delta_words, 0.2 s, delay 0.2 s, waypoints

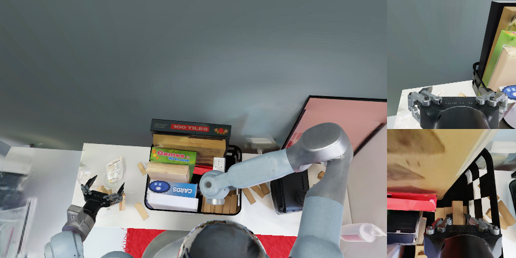R 134 1222 262, 22 94 24, 97 -20 -10, 24. L -298 1064 236, 22 56 80, 97 -1 -26, 104. Camera 1284, 0 93 37, 100 0 0

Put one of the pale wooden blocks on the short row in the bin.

R right 3 down 26 near 1 ccw 1 close 10
